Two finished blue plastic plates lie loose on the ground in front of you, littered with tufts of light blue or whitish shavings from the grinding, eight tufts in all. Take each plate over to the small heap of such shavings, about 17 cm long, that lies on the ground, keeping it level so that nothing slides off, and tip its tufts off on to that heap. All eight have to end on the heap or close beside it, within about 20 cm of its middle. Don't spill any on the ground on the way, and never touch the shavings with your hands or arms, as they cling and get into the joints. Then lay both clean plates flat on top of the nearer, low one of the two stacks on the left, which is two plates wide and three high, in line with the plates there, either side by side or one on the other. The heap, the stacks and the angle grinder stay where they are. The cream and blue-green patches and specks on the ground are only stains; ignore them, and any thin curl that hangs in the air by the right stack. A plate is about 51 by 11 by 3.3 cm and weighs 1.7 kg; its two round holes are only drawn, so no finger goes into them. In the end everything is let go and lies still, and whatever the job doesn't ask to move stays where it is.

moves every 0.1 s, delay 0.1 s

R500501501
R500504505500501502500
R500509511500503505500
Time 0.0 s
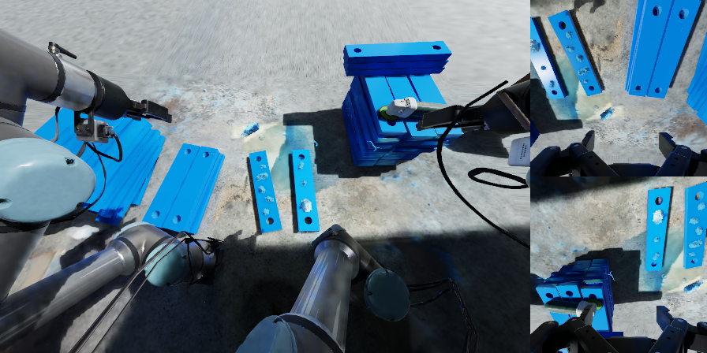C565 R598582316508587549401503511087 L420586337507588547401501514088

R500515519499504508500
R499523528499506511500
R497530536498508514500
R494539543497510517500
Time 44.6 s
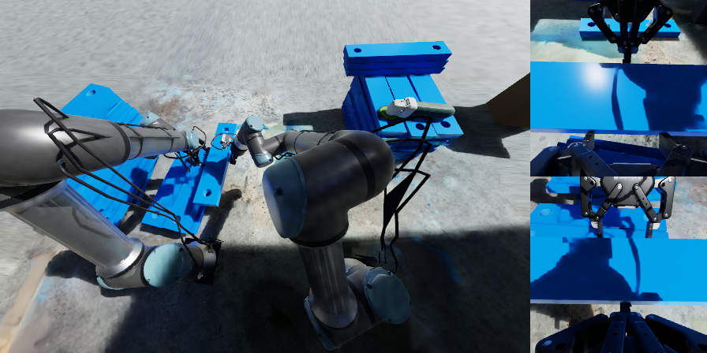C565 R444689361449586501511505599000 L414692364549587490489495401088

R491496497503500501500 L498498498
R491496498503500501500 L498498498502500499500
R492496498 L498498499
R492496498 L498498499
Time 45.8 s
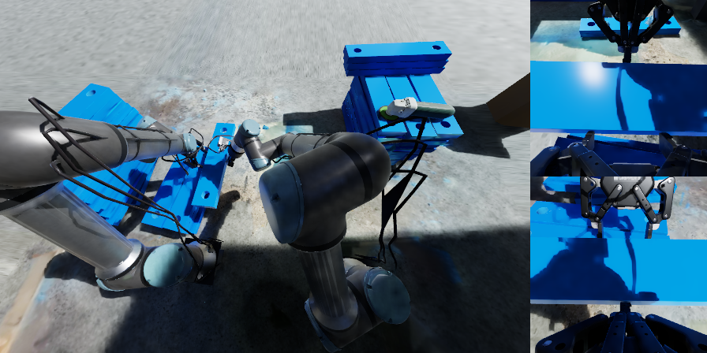C565 R441689359450586505512501599000 L411692363549587493488498401088

R493497498 L499498499
R493496499 L500497499
R494496499 L500497500
R494496499 L501497500
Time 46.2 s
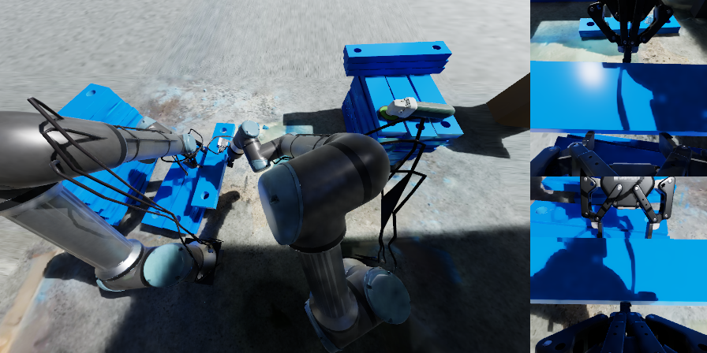C565 R441690359450587506512501599000 L411692362549587493488499401088

R495496500 L501497500
R495496500 L501497500
R495496500 L501497500
R495496500 L502497500
R494496499 L501497500
R494496499 L501498499
R492497498 L499498498
R491497497 L498498498
R489498495 L495499497
R487498494501500502500 L494499496
R484499492 L491500494501501499500
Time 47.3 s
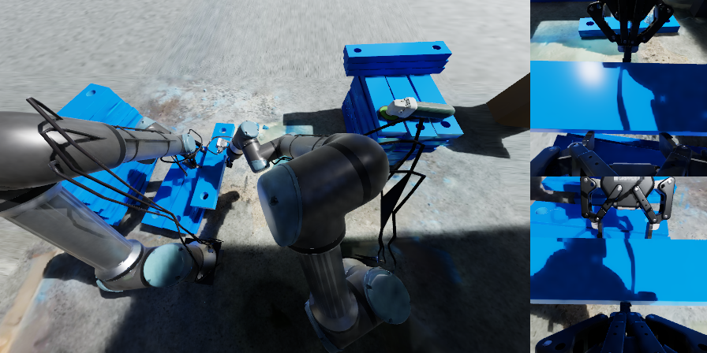C565 R440689358450586506512500599000 L410693362549587493487499401088

R483500491501501502500 L489500493
R480501489 L487501491500502499500
R479502488501501501500 L485502490
R477502487501502501500 L484502489500502499500
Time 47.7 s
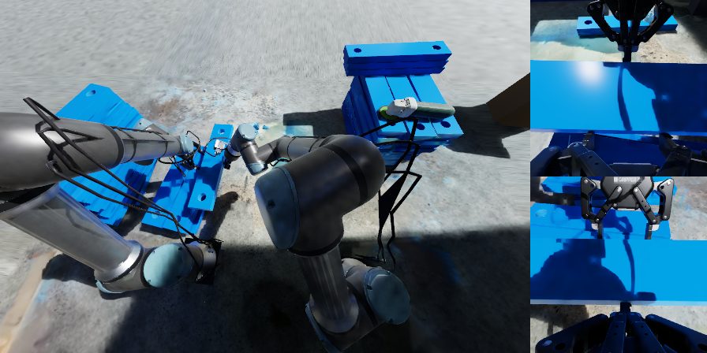C565 R436690356450586507513500599000 L407693360549587493486500401088

R476503486 L483502489
R476503486 L483503489500502499500
R476503486500502501500 L482503488
R475502485 L482504488500503499500
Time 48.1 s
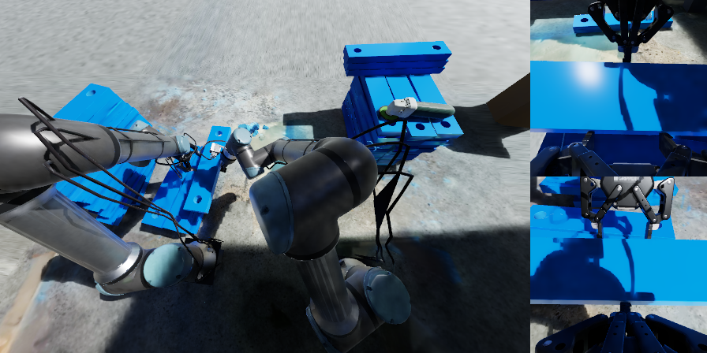C565 R432691353450586508515499599000 L403694358549587492485500401088

R475502486 L482504489
R475502486500502501500 L482504489500503499500
R475501486 L482504489
R475501486501502502500 L481504489
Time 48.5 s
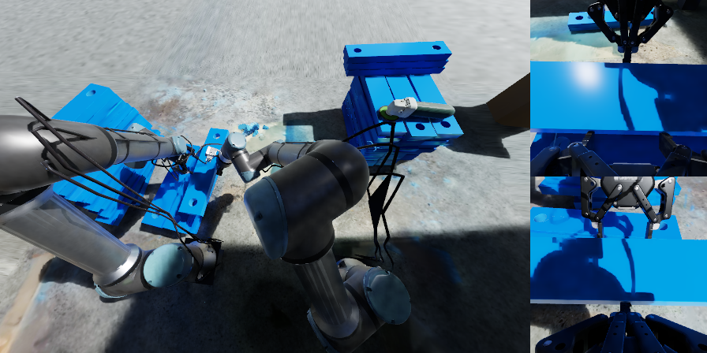C565 R427693349450586509517500599000 L398695355549587491482500402088

R475501486 L481503488500502499500
R475501486501502502500 L481503488
R475502486 L481503488500502499500
R475502487500502501500 L481504488500502499500
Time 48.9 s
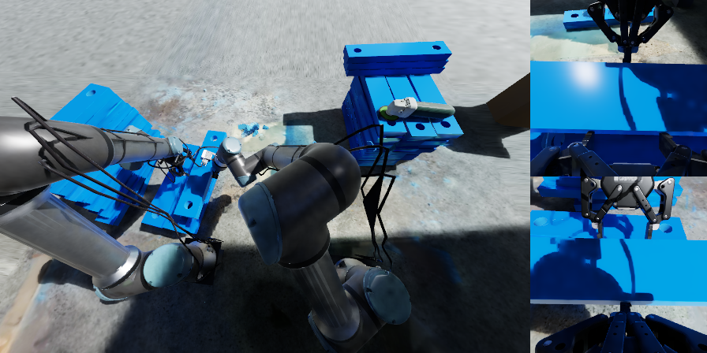C565 R422693346450586510519500598000 L393696352549587490481500402088

R475502487 L481504489
R475502487500502501500 L481504488500502499500
R475502487 L482504488
R475502487 L481504488500502499500
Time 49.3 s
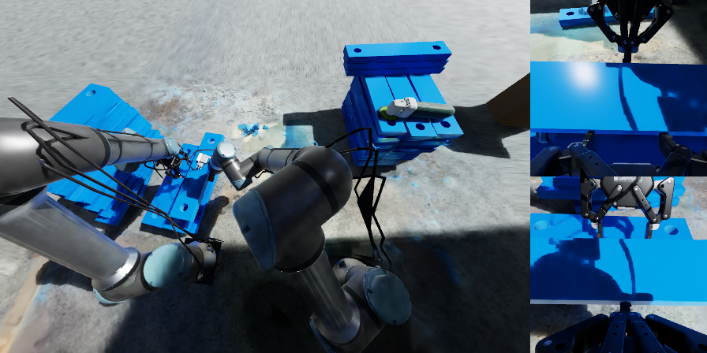C565 R418695343450586511521500598000 L389698350549587489479500402088

R475501487501501501500 L481504488
R475501487 L481504488
R475501487501501501500 L482504488499501499500
R475501487 L482504487
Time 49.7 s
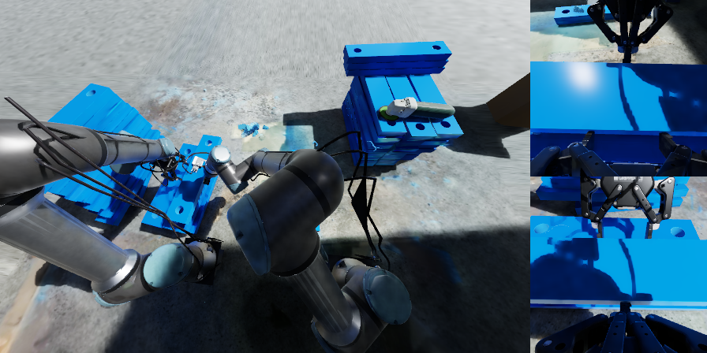C565 R413696340451586511522500598000 L384699347549587489478500403088

R476502487 L482504487
R476502488 L482504487
R477502488 L483505488
R481501491 L487504491
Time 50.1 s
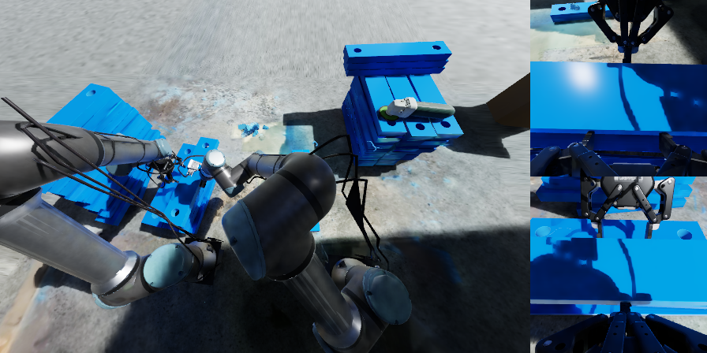C565 R408697337451586512523500597000 L379700344549587488477499403088

R483502492 L489505492
R484503493 L490505493
R485504494 L491507493
R486506495 L492508494
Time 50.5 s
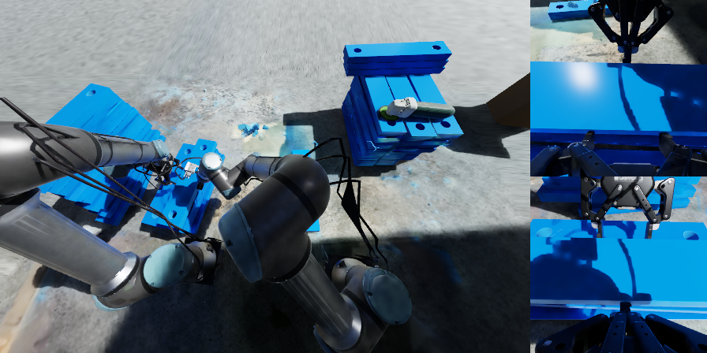C565 R405698335451586512523500597000 L376702342549587488477499403088

R489504496 L495506495
R490505497 L496507496
R491505498 L497507497
R492505498 L498508497
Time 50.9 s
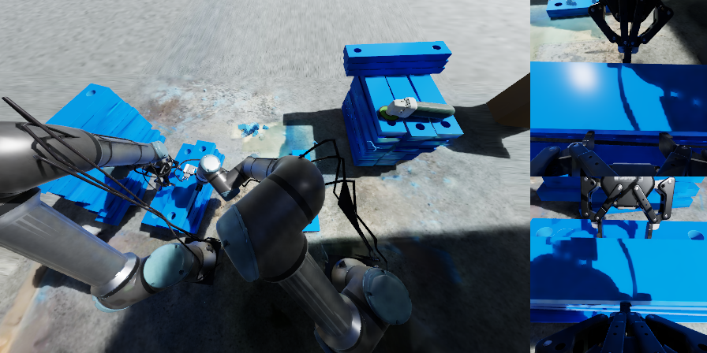C565 R403700334451586512523500597000 L374703341549587488477499403088

R493505498 L499508497
R493505499 L499508498
R494505499 L500508498
R494504499 L500507498
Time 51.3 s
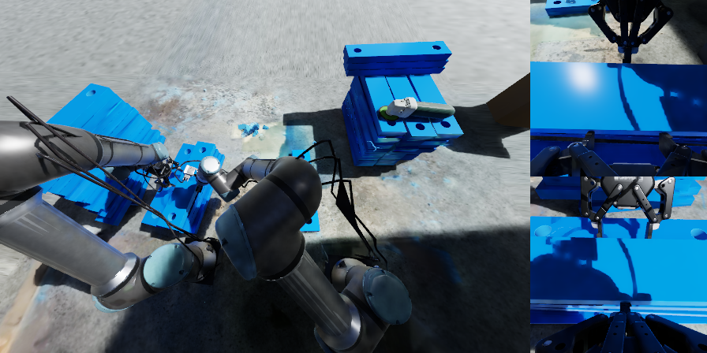C565 R403702334451586512523500597000 L374705341549586488477499403088

R494504499 L500506498
R494502499 L500505499
R495501500 L500504499
R495501500 L500504499
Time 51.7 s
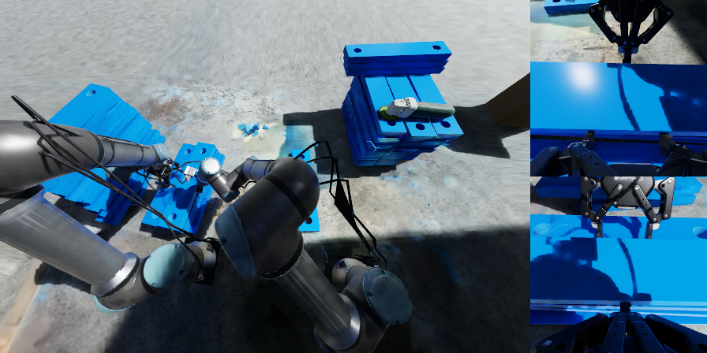C565 R402704334451586512523500597000 L373707341549586488477499403088

R496501500 L500503499
R496500500 L500502500
R496500500 L500502500501500499500
R496500500
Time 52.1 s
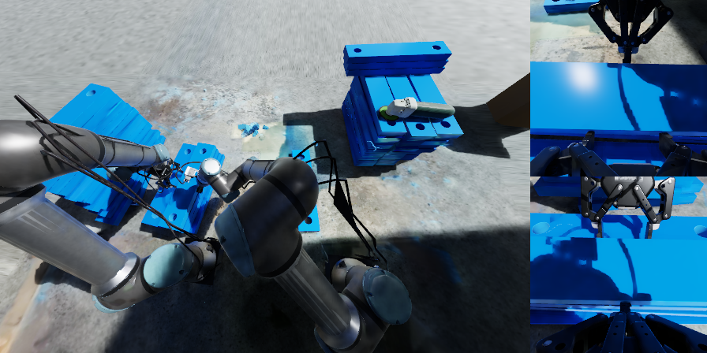C565 R402705334451586512523500597000 L373708341549586488477499403088

R497500500
R497501500 L500501500
R498502500500500501500
R498502500 L499501499
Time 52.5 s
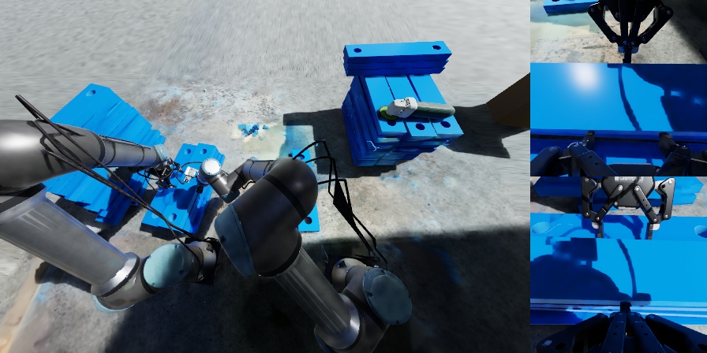C565 R402705334451586512523499597000 L373708341549587488476500403088

R499502500499500500500
R500502499 L499500499
R500502499 L498500500500500500500
R500502500
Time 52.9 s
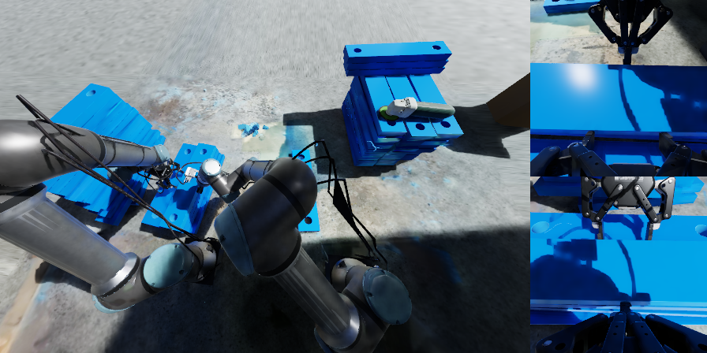C565 R402706333451586512523500597000 L373708341549586488476500403088

R500502500
R500502500
R500502500
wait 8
R503500499 L498498500
R505499499 L496497501
R510491497 L491489502
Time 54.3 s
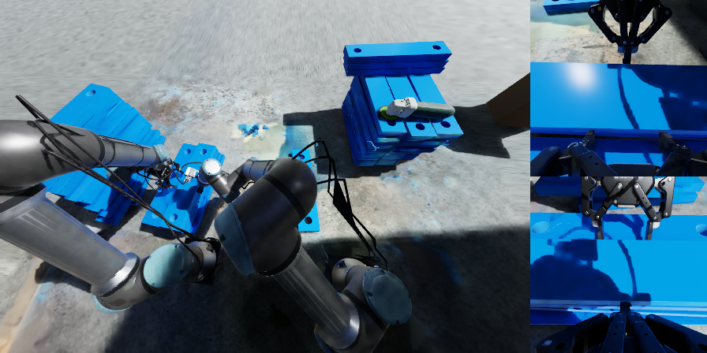C565 R402706333451586511523500597000 L372708341549586488476500403088

R515482497 L487481504
R520465497 L487466505
R524452496 L488452505
R536441497 L506441504
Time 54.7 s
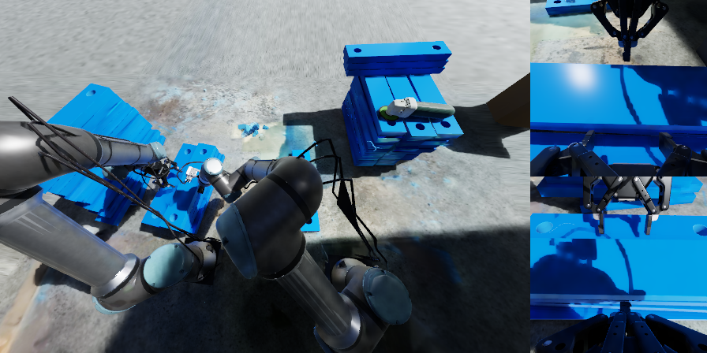C565 R406701332451586511523500597000 L370703341549586488476500403088

R546434498 L524434503
R558433499 L545433502
R548449499 L543448502
R555451499 L553450501
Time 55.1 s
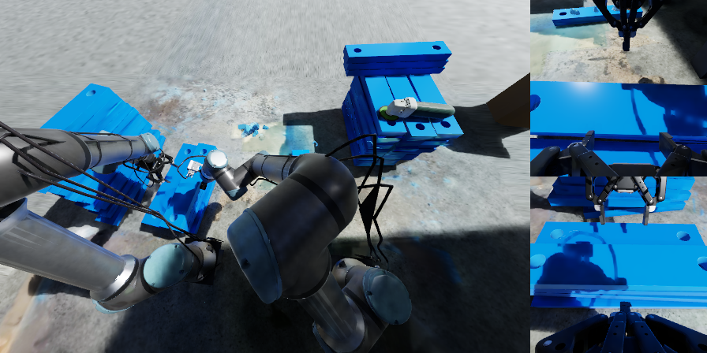C565 R415688332451586511523500597000 L374690342549586488477500403088

R560452499 L560451501
R569449500 L570448501
R556460500 L557459501
R555461499 L556461500
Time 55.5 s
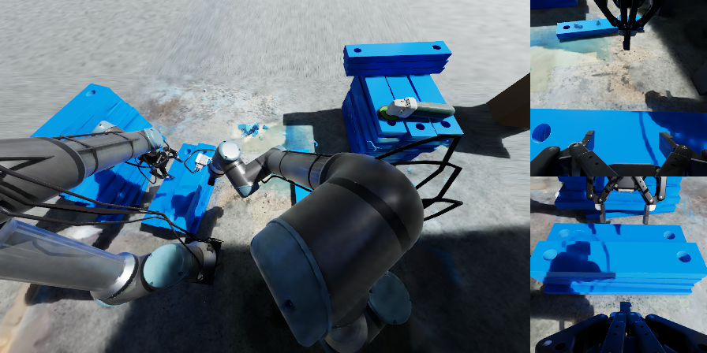C565 R431674332451586511523500597000 L389677342549586488477500403088

R553463499 L555462500
R541471499 L542471500
R529480499 L531479500
R517488499 L519488500
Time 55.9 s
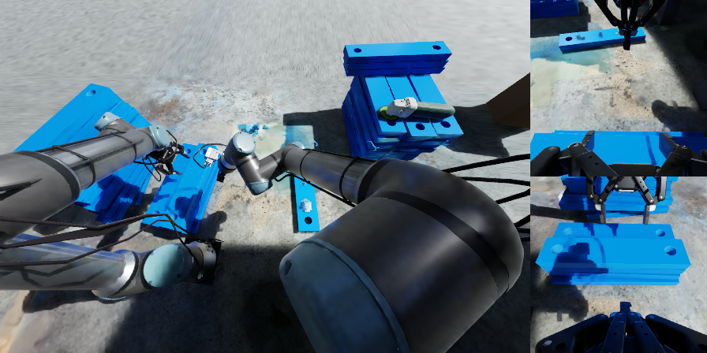C565 R442666332450586511523500597000 L400669342549586488477500403088

R509494499 L510494500
R505497500 L506497500
R503499500 L504498500
L503498500
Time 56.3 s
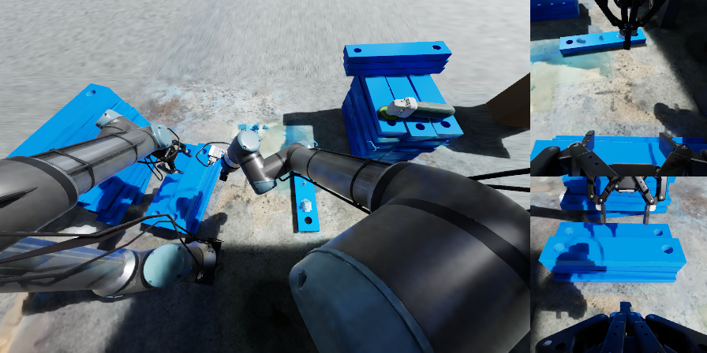C565 R444665332450586511523500597000 L402668342549586488477500403088

L503499500
L502499500
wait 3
R503501502
R513505508500500498500
R528512518501499497500
R547521528501498495500
R567530538501498494500
